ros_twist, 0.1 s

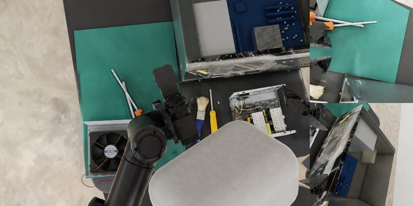R 260 -335 252, 77 22 -60, 26 -96 -2, 92. L 327 -25 80, 41 2 -91, 3 -100 -1, 17. Camera 151 62 1157, 16 -5 -99, -32 -95 0

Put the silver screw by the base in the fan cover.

right_twist: {linear: {x: 0.000, y: 0.000, z: 0.000}, angular: {x: 0.00, y: 0.00, z: 0.00}}
right_gripper: {position: 0.092}
left_twist: {linear: {x: -0.023, y: -0.053, z: -0.020}, angular: {x: 0.00, y: 0.02, z: 0.12}}
left_gripper: {position: 0.017}
